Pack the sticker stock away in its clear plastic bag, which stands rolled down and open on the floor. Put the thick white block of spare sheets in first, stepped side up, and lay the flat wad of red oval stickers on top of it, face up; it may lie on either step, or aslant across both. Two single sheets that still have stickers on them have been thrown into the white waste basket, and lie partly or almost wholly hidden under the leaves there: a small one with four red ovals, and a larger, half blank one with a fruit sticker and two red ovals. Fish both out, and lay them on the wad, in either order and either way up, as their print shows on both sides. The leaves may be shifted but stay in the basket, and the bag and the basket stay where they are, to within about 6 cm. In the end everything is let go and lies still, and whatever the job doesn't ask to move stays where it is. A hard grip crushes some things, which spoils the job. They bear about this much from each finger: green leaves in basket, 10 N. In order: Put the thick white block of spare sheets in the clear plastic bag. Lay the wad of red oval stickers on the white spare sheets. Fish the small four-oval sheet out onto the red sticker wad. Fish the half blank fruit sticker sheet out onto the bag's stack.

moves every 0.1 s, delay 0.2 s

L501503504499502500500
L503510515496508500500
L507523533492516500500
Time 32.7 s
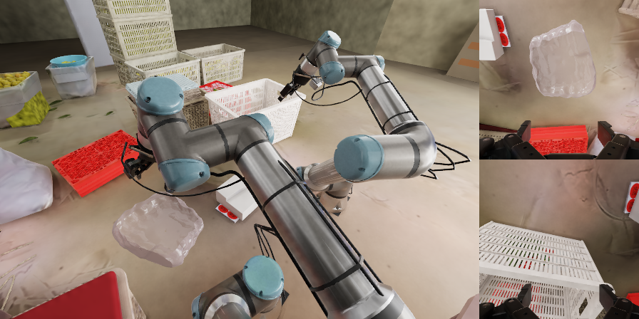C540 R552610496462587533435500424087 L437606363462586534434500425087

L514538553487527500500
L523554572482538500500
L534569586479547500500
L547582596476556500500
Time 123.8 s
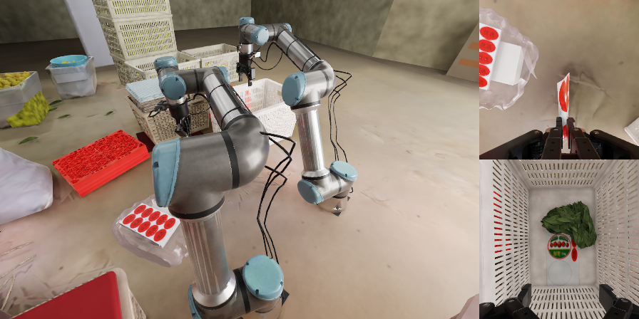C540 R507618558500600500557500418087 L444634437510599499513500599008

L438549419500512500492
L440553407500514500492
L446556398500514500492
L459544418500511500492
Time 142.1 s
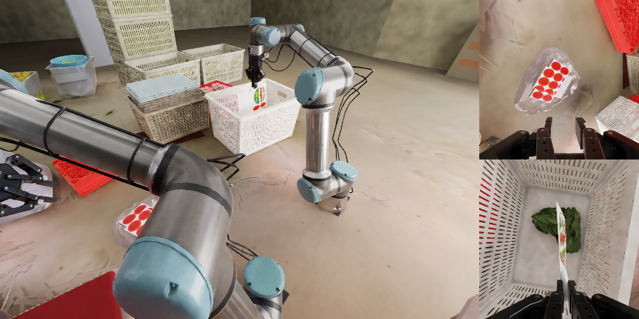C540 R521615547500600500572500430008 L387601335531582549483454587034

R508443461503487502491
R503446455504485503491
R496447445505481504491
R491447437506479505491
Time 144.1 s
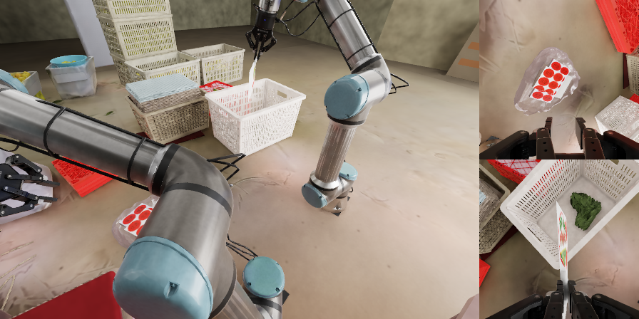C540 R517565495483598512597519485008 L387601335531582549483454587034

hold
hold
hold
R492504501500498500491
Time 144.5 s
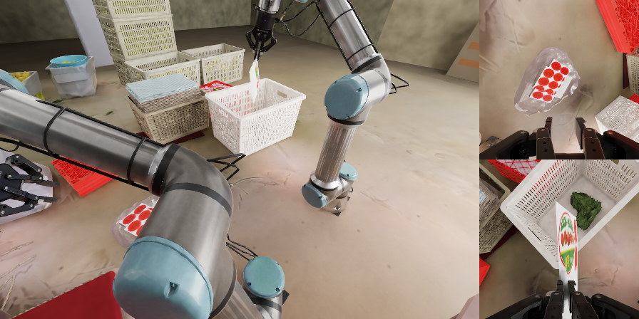C540 R517565495483598512597519486008 L387601335531582549483454587034

R468515498499491499491
R432534491499480499491
R389558476498468498491
R401552477498471498491
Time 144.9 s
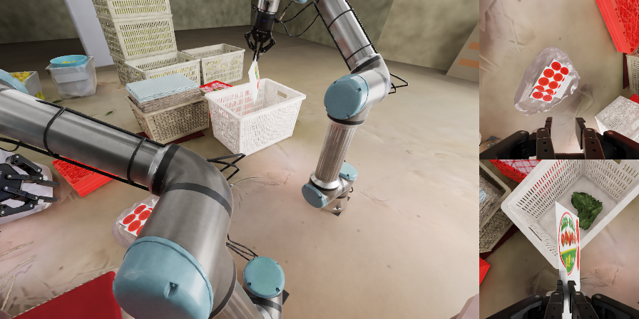C540 R514566495483598512598518488008 L387601335531582549483454587034

R372573455498462497491
R402558461498471498491
R375581432498462497491
R404565442498470498491
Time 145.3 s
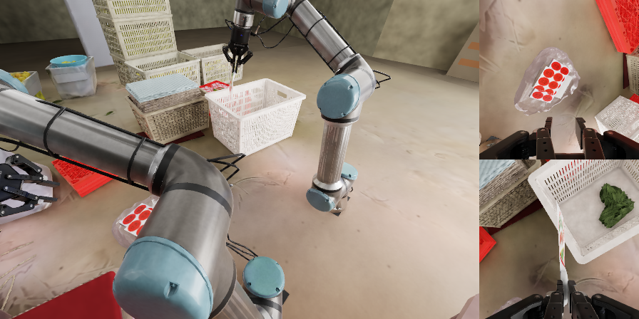C540 R490579490483598506598517512008 L387601335531582549483454587034

R378591406498460497491
R407572422498469498491
R432555439499477498491
R418577406498469498491
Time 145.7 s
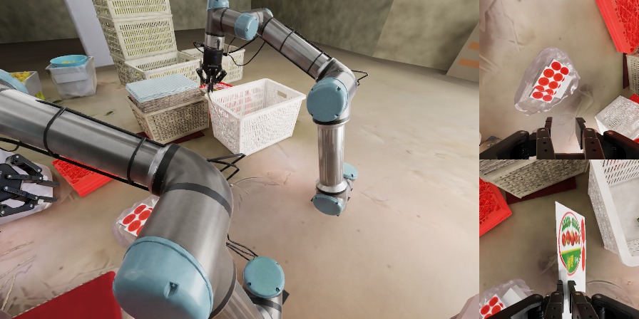C540 R459600471484599498589515543008 L387601335531582549483454587034

R438561425499476498491
R419591380498465498491
R438574402499472498491
R455556424499479499491
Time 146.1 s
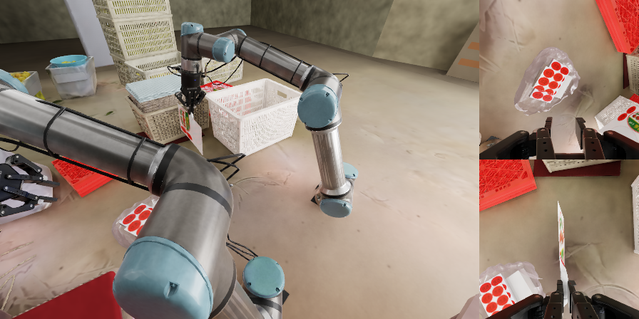C540 R442615452487599494578514561008 L387601335531582549483454587034

R452573398499474498491
R465557421499480499491
R461576391499474498491
R472560414499480498491
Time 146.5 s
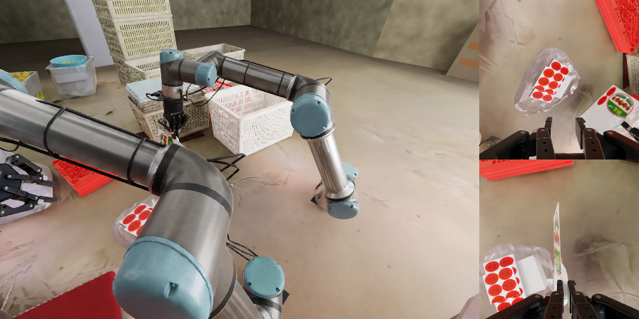C540 R431630433489599491565514575008 L387601335531582549483454587034

R475565405499478498491
R482555419499481499492
R488541439499486499492
R493527460500491499492
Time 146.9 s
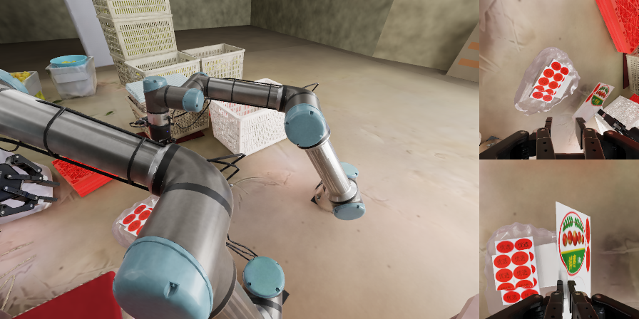C540 R423645410492599488550514585008 L387601335531582549483454587034

R496515478500495500492
R498508489
R499504495
R500503498
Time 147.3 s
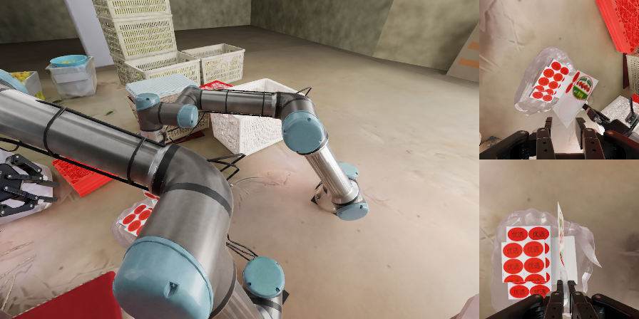C540 R421653398494599487542514590008 L387601335531582549483454587034

R500502499
hold
hold
hold
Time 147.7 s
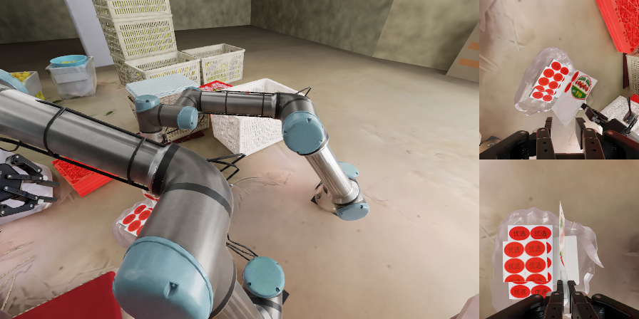C540 R421654397494599487541514590008 L387601335531582549483454587034

hold
R491504486
R473515451
R458527416
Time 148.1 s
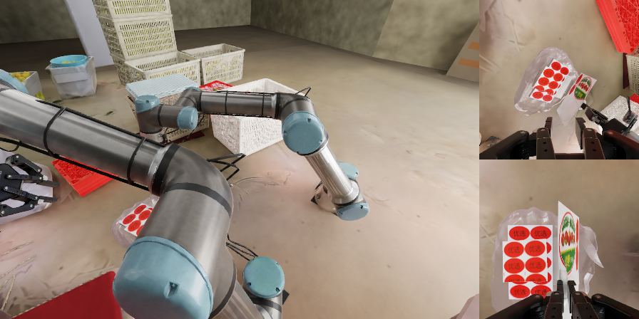C540 R421654397494599487541514590008 L387601335531582549483454587034

R457531405
R467526422
R479518447
R489510470
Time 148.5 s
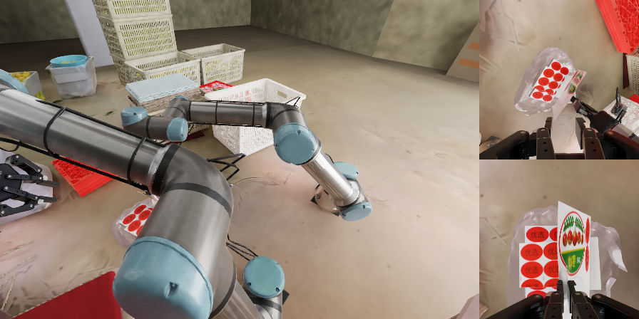C540 R413659382494599487541514590008 L387601335531582549483454587034

R495504485
R498501493
R499500497
hold
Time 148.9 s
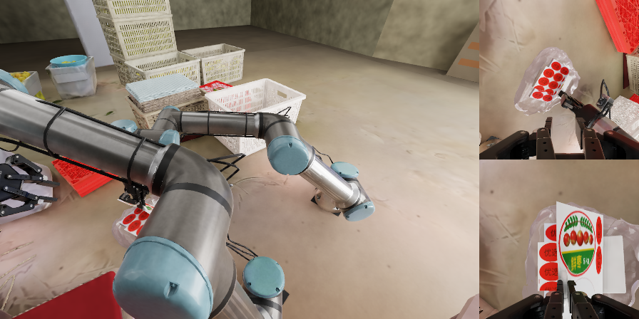C540 R409663372494599487541514590008 L387601335531582549483454587034

hold
hold
hold
R493518489
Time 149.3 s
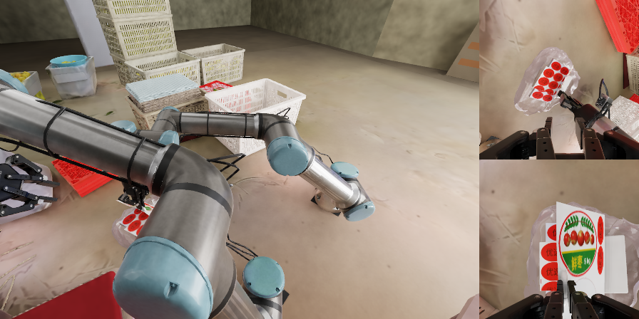C540 R409663372494599487541514590008 L387601335531582549483454587034

R483554466
R478572454
R481564458
R487546470
R493527482
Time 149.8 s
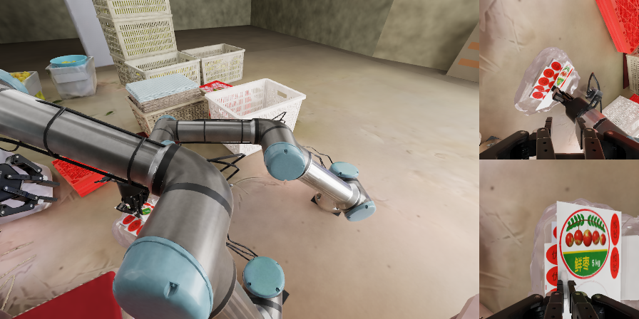C540 R405674364494599487541514590008 L387601335531582549483454587034

R496514491
R498507496
R499503498
hold
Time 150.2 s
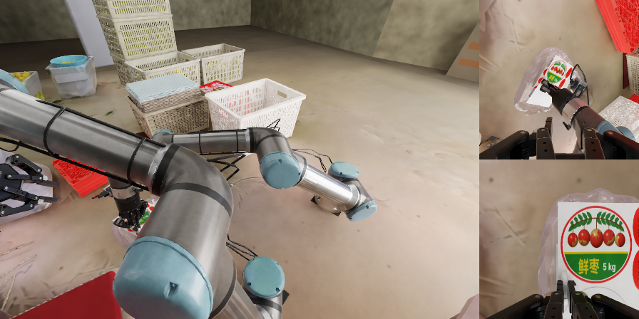C540 R404681360494599487541514590008 L387601335531582549483454587034

R500498501
R500497502
R501497502
R501498502
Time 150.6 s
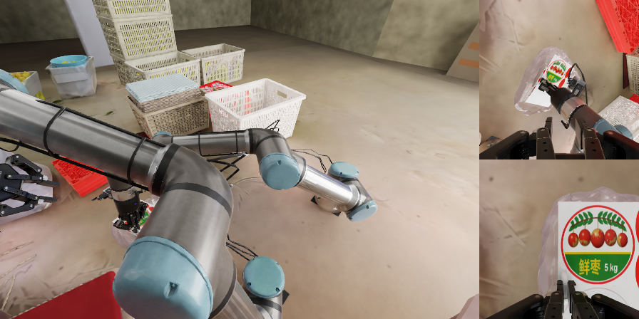C540 R403682359494599487541514590008 L387601335531582549483454587034

R501498502
R501498502
hold
hold
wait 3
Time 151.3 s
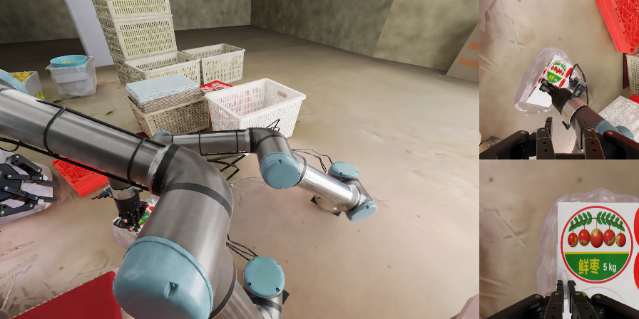C540 R404681360494599487541514590008 L387601335531582549483454587034

R499500499500500500525
R499500499500500500525
R499499499500500500525
R499499499500500500525
R502482503500500499517
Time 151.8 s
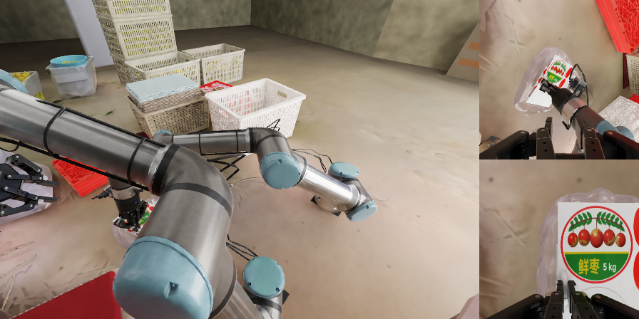C540 R404681360494599487541514590017 L387601335531582549483454587034

R504464506
R511449517
R516438528
R523434540
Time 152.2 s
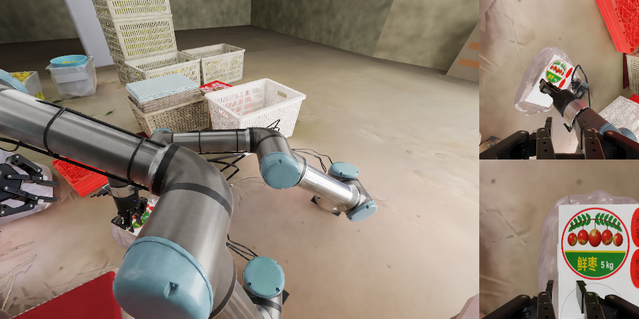C540 R404677360494599487541514590033 L387601335531582549483454587034

R529434548
R533437554
R535438558
R528453545
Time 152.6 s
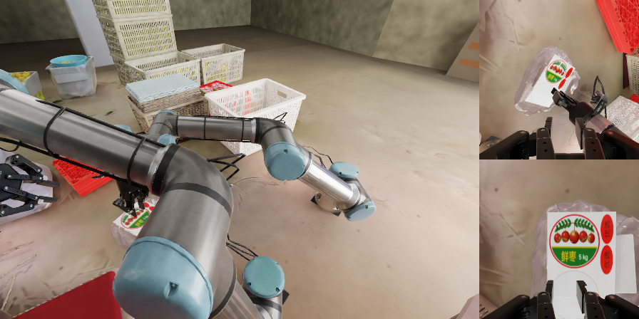C540 R408662369495599488542514590034 L387601335531582549483454587034

R528453546
R529453547
R532448552
R534444556
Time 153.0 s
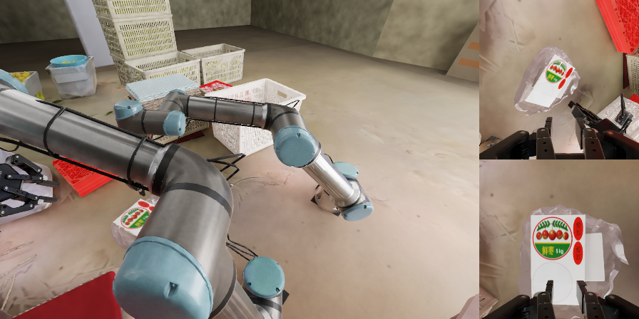C540 R416649381495599488542514590034 L387601335531582549483454587034

R527456544
R519469530
R511483517
R506491508
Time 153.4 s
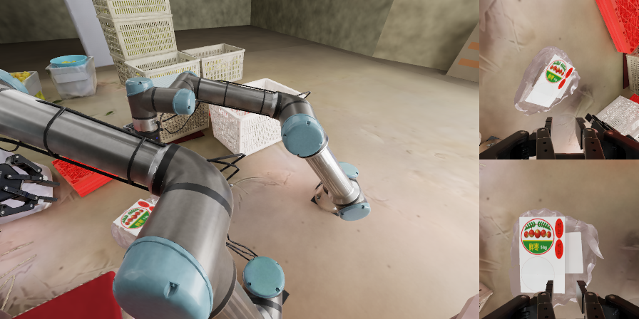C540 R423637393495599488542514590034 L387601335531582549483454587034

R503496504
R502498502
hold
hold
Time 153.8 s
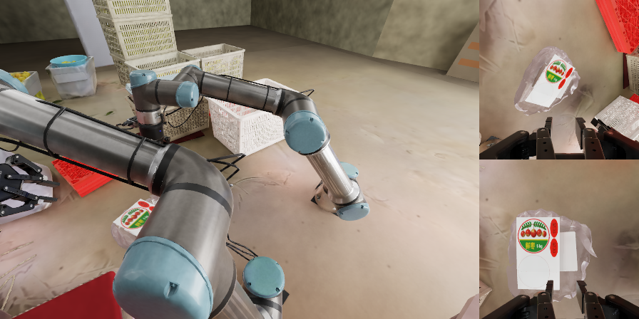C540 R425634396495599487542514590034 L387601335531582549483454587034

hold
hold
hold
hold
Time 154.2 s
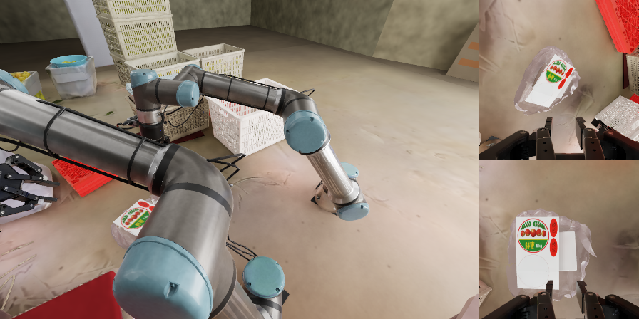C540 R425633397495599487542514590034 L387601335531582549483454587034

hold
hold
hold
hold
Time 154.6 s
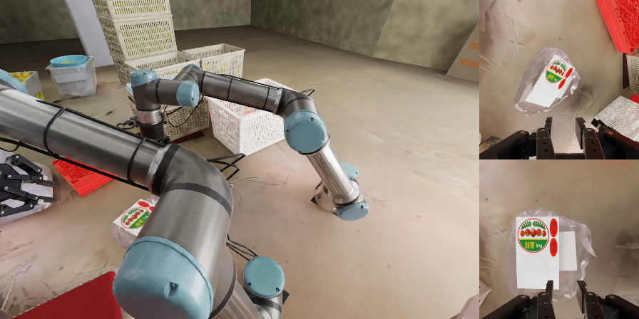C540 R425633397495599487542514590034 L387601335531582549483454587034

hold
hold
hold
hold
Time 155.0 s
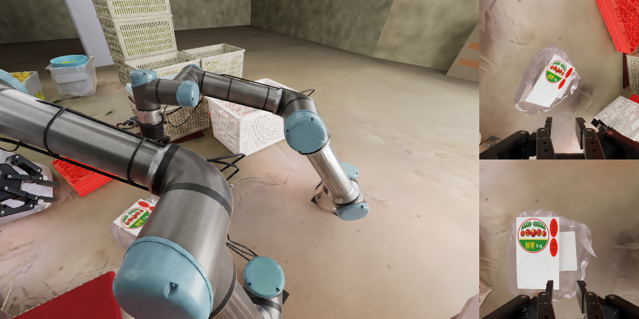C540 R425633397495599487542514590034 L387601335531582549483454587034

hold
hold
hold
hold
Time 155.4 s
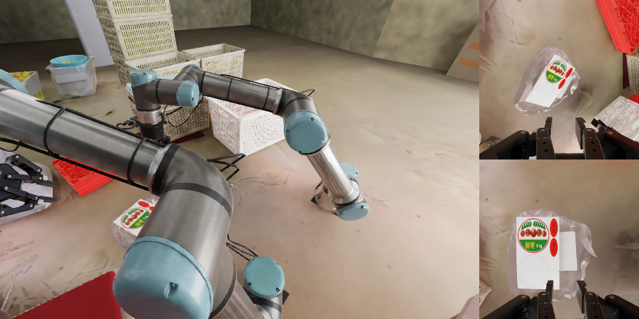C540 R425633397495599487542514590034 L387601335531582549483454587034

done
